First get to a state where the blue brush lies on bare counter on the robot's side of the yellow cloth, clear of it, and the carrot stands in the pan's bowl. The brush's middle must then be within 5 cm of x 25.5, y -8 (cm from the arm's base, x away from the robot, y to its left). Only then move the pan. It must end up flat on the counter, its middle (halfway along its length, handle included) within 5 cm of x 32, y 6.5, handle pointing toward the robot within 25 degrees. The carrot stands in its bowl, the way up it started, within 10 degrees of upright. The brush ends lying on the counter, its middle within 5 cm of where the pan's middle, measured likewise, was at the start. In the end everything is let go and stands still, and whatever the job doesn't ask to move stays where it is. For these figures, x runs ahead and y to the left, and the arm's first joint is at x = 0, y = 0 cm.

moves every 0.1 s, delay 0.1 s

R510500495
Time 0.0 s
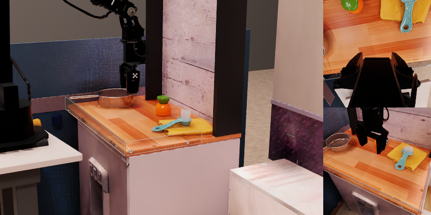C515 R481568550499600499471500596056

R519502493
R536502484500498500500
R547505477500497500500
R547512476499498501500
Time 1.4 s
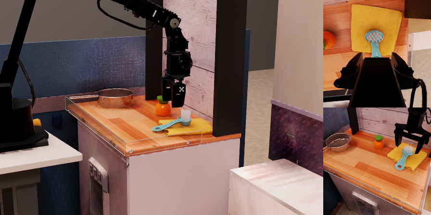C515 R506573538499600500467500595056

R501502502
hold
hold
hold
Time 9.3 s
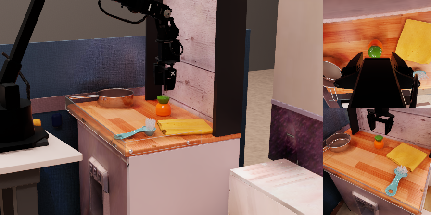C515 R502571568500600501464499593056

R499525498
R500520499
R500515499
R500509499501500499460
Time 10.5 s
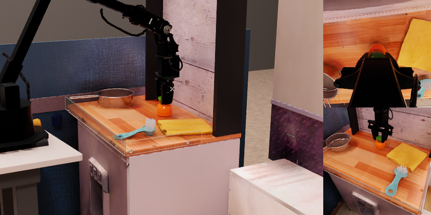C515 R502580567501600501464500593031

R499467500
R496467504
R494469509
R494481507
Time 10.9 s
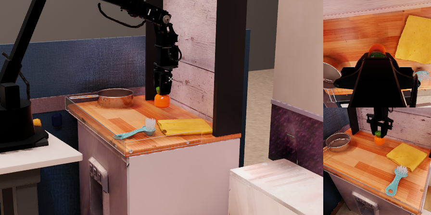C515 R500572568498600499464500593031

R497489504
R500493501
R500493501
R500495500
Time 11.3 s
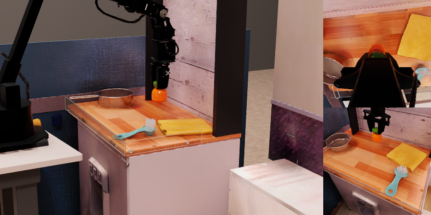C515 R499570569499600500463500593031

R500496500
hold
hold
hold
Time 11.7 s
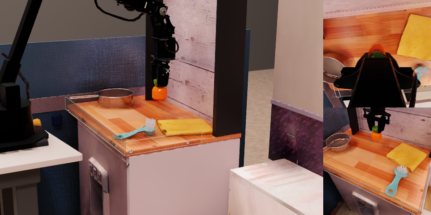C515 R499569569499600500463500593031

hold
R490500508
R480500516
R465500528
R453501537
R449503540
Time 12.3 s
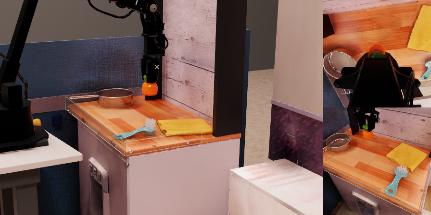C515 R490568576499600500466500594031

R452502539500497500490
R461511531
R469521524
R484529513
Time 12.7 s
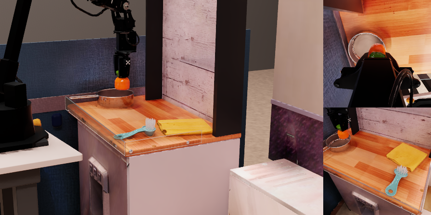C515 R473568590499600501464499593031

R493533504
R497532499
R499525497
R499516498499500500520
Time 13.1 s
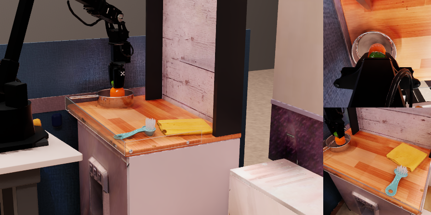C515 R471577593500600502464499593031

R499510498499500500520
R499508499499500501517
R500507499
R499507499
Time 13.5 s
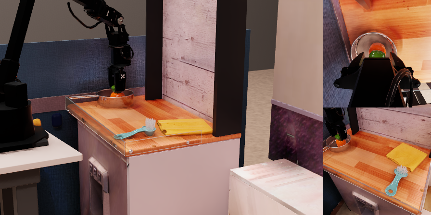C515 R471577593500600502464498593049

R499507499
R500506499
R500504499
hold
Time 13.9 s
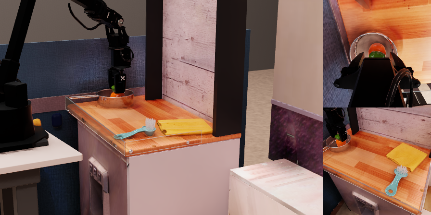C515 R471579593500600501464499593050

hold
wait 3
R500489501501500500506
R500478500500500500506
R485471495506499501500
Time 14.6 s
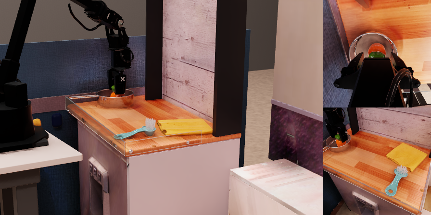C515 R470579592499600500464500593053

R470468490511499504500
R461477488515499505500
R459493489516498504500
R470504490509498503500
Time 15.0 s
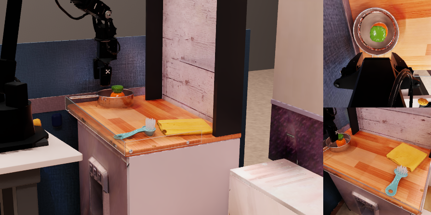C515 R459573588494599513464486592055

R481507494504499501500
R492503499
R496498500
R499495502
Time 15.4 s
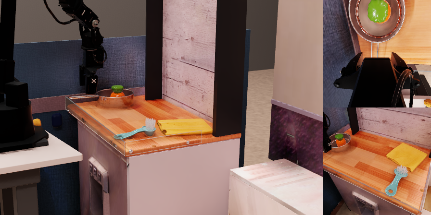C515 R452576586491598517463481591055

R499495502
R499495501
R499495502
R500496501
hold
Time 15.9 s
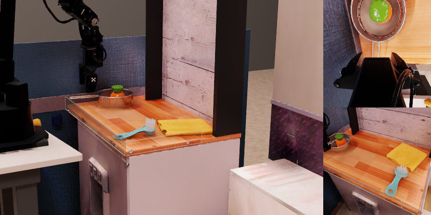C515 R452575586492598518463480591055

hold
hold
hold
R500509499499499500500
R500517499498499500500
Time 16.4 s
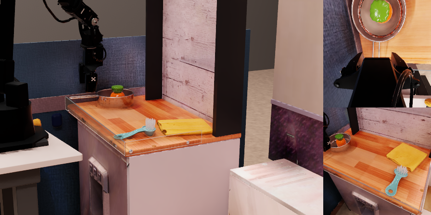C515 R452575586492598519463480591055

R501521498
R499522498
R499520498
R499517498
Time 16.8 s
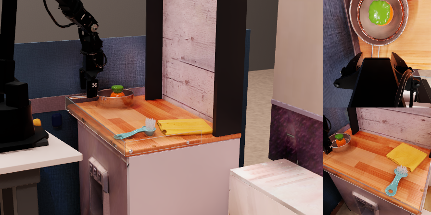C515 R453580587493598520462479590055

R499511499498500500460
R499507498498500500460
R500504498498500500460
R500504499499500500477
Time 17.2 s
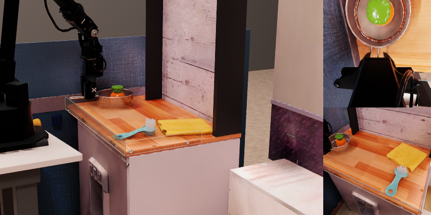C515 R452582587493598520462479590015

R500504499499500500493
R501504499
R501503499
R500503499
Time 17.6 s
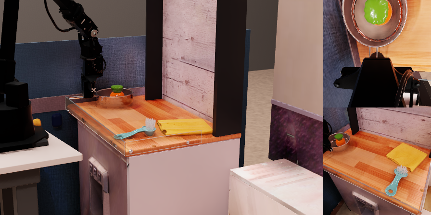C515 R452582587493598520463479590003

R500493500
R500484499
R504477495
R508474490
R507481494
R506486499
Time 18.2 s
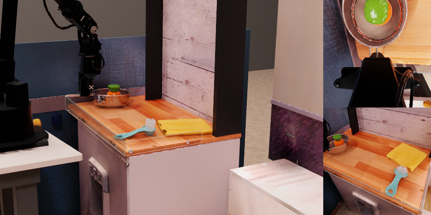C515 R451579584489598515461482590003

R505490500
R505491500
R505491500
R505491500
R503492500
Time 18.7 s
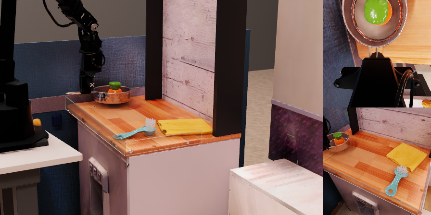C515 R451578584490598516461482590003

R502496501
R501498501
R501498501
hold
R504499497
R507499493500499500498
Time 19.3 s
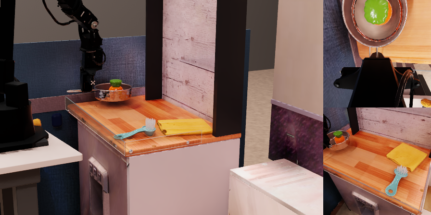C515 R452577584491598517461481590003

R513500486500498500498
R515500482500497501498
R520501476499498501498
R522502473499497501498
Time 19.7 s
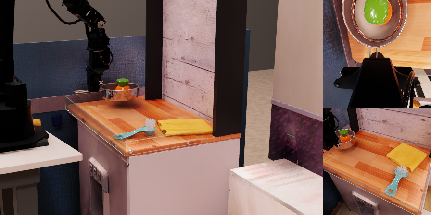C515 R459576578491598516456482588003

R523502472500497501498
R524502471500497501498
R522502473500497502498
R522502474500498502498
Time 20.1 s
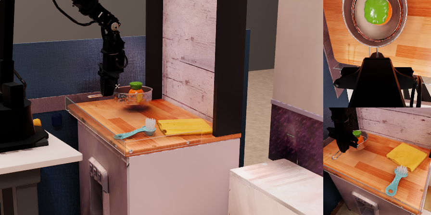C515 R469576567490598515449483584003

R518506478
R517509481
R511513488
R506517493
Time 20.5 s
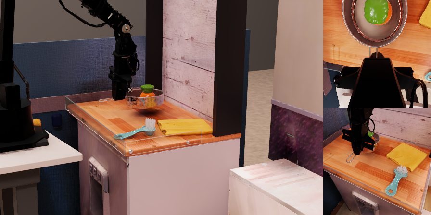C515 R475576560491598515448482583003

R501516498
R499516500
R498512501
R497508500
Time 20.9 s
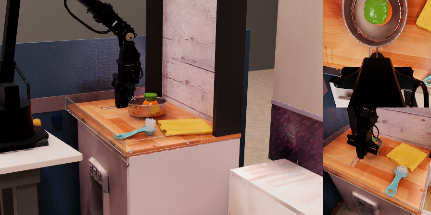C515 R476581558489598514448482583003

R498505501
R498505501
R498505501
R498506500
R499504500
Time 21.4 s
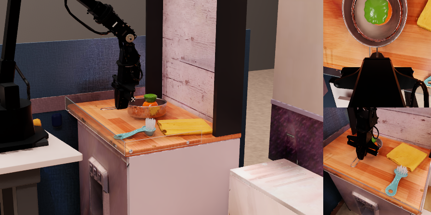C515 R476581559489598515448482584003

R499502500
hold
hold
R500503500
R499505500
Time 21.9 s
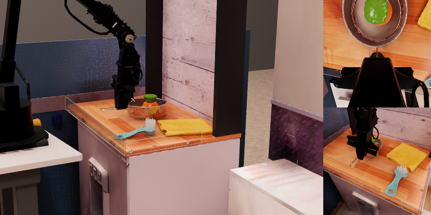C515 R476581559489598515449481584003

R500503500
hold
R500500500500499500514
R500501500500499500511
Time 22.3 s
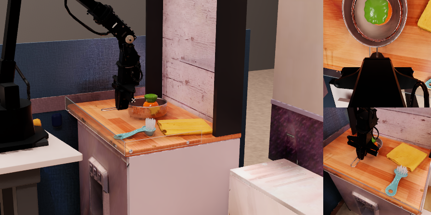C515 R476582559490598516448481583004

R499501499500500500507
hold
hold
hold
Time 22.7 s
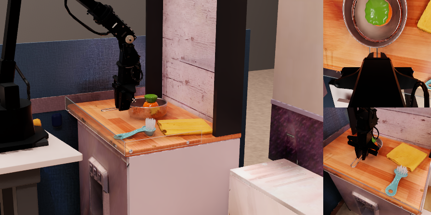C515 R477582559491598517448481583013

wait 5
R500488500
R500476500
R506469482498502499540
R512465464497504497540
R518476446493509494529
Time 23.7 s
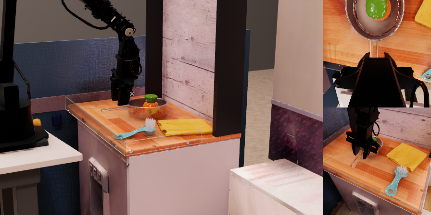C515 R476576555488598515450481584036

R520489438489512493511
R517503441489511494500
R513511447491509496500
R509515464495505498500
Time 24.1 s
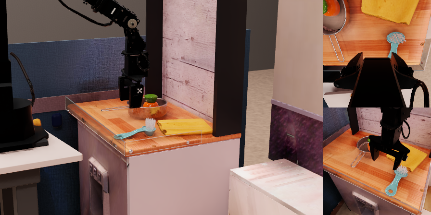C515 R483573533498600504461495592055

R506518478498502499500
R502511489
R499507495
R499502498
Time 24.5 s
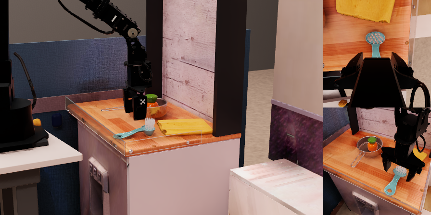C515 R486576526502600502464498593056

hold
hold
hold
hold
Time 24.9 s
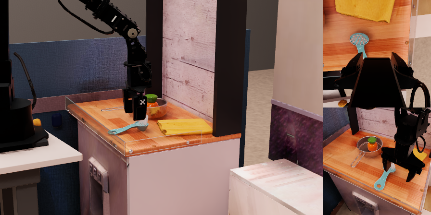C515 R486577526501600502464499593056

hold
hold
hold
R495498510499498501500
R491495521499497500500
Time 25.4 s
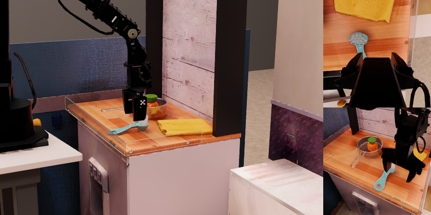C515 R486577526501600501464499593056

R488504525500496500500
R487512528500494500500
R492520517500496500500
R496524508
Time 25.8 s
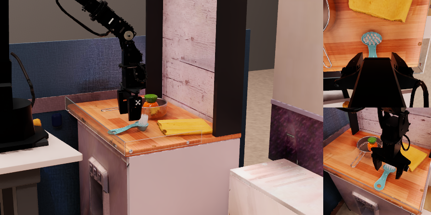C515 R483580533502600501460500592056

R498521502
R498516502
R498508503501500501460
R498502503501500501460
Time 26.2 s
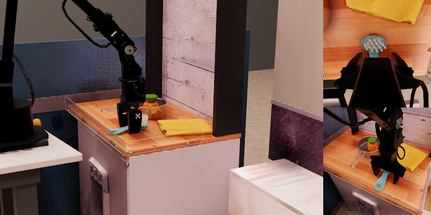C515 R482587533501600500459501591049

R499500502500500500460
R499500502500500500477
R499500503501500500480
R500499503501500500480
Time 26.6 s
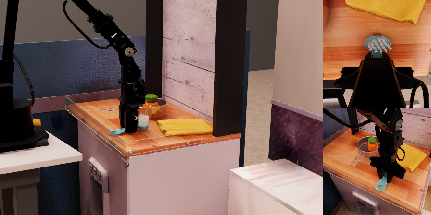C515 R482587533501600500459501591021

R500499502500500500480
R499488502
R500476501
R499469506
R499466512
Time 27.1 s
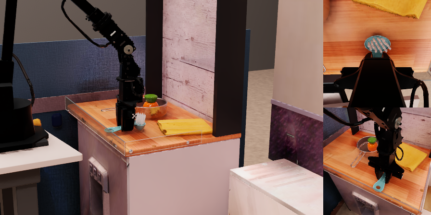C515 R480585533497600499459500591021

R500477511
R501489505
R501494501
R501495501
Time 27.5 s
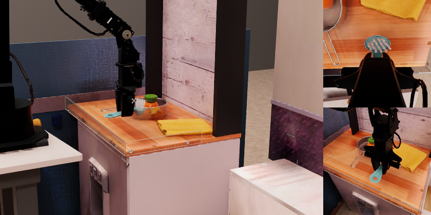C515 R480579536498600500458500591021

R501495501
R501495501
R502496500
R500498501
hold
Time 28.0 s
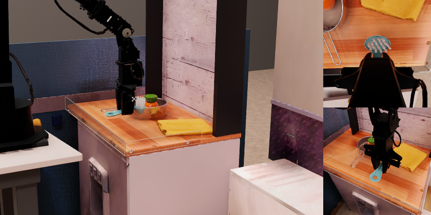C515 R480578536499600500459500591021

hold
hold
R496496510
R493492520
R487489537500500500490
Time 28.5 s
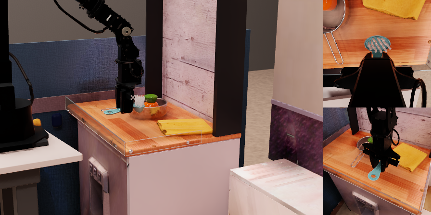C515 R479577539498600500460500592021

R483488549
R479493557500499500490
R478497559
R476502559500498501490
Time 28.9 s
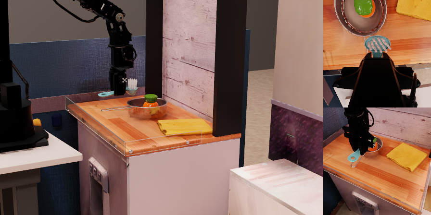C515 R474571558501600502464499593021

R476505558499499501490
R478512552
R480516547
R486527531
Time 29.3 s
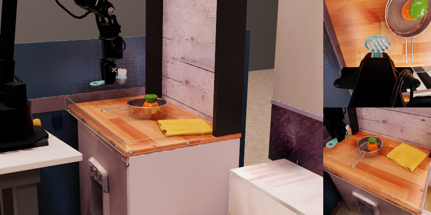C515 R466571580501600503464497593021

R491536518498499501490
R496537507
R499533501
R499525499
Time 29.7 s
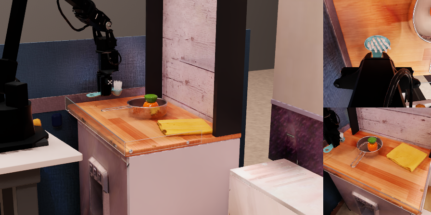C515 R464582588500600502463498593021

R499521498
R499514497499500501519
R499510498499500501519
R499507498499500500515
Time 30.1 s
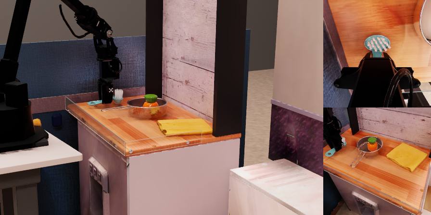C515 R464585588500600502464499593036

R499507498
R500507498
R499507498
R499505499
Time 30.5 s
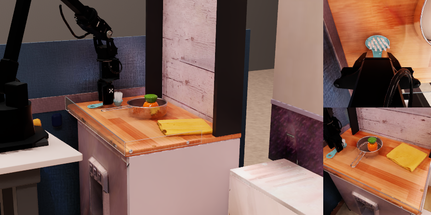C515 R464586588500600502464498593038

R499503499
hold
hold
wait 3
R500490500500500500518
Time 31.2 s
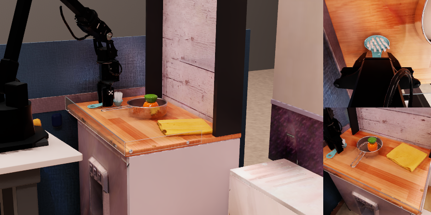C515 R463587588500600501464499593038

R500479500500500500518
R500460500500500500511
R500446500
R501441492503500498500
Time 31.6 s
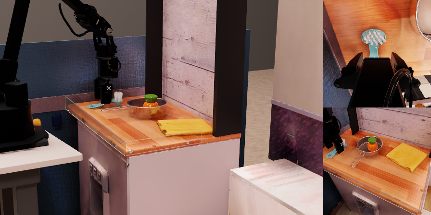C515 R462581586497600497463502593055

R499446480503500498500
R499464474
R498479472
R500490481
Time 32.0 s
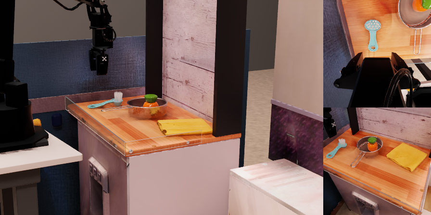C515 R460564581499600501462498593056

R503492491
R503495496
R502495496
R503495496
R503495496
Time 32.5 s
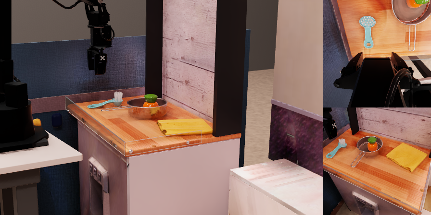C515 R459563579499600501462499593056

R502497497
R501498499
hold
hold
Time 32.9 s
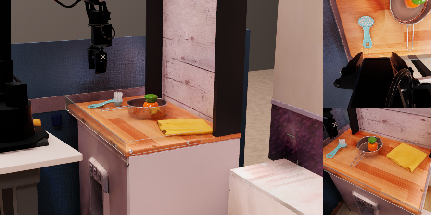C515 R460562578499600501463499593056

hold
hold
hold
hold
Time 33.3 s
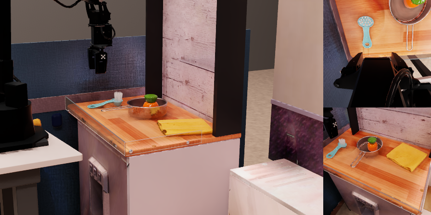C515 R460562578499600501463499593056

hold
hold
hold
hold
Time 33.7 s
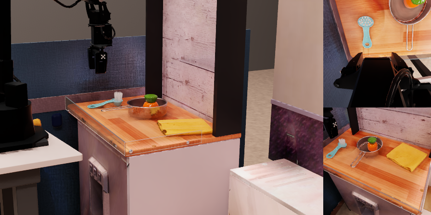C515 R460562578499600501463499593056

hold
hold
hold
hold
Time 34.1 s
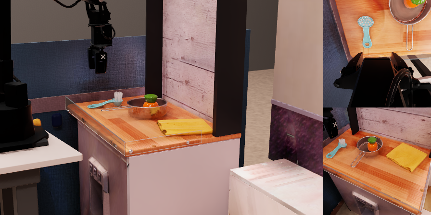C515 R460562578499600501463499593056

done
